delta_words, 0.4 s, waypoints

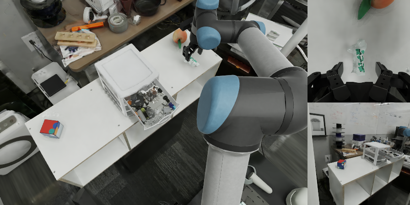R 189 784 650, 0 100 0, 82 0 57, 64. Camera 844, 0 89 46, 100 0 0

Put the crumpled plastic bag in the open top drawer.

R left 1 down 41 near 3 cw 2 close 1
